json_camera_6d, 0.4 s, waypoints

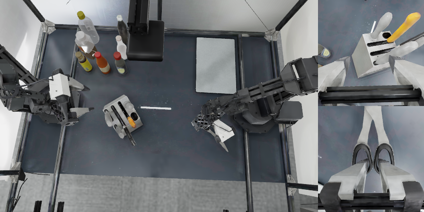R 219 73 991, 12 31 94, -84 54 -7, 16. L -232 -20 710, 69 -3 73, 27 94 -21, 61. Camera 1037, 0 -26 -96
{"right": {"position": [0.219, 0.073, 0.991], "rotation": [0.526, 0.784, -0.328, -0.842, 0.535, -0.071], "gripper": 0.016}, "left": {"position": [-0.232, -0.020, 0.710], "rotation": [0.678, -0.337, -0.654, 0.266, 0.941, -0.209], "gripper": 0.061}}

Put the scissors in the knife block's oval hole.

{"right": {"position": [0.211, 0.071, 0.980], "rotation": [0.478, 0.798, -0.367, -0.867, 0.495, -0.053], "gripper": 0.000}, "left": {"position": [-0.232, -0.020, 0.710], "rotation": [0.676, -0.337, -0.655, 0.266, 0.941, -0.210], "gripper": 0.062}}
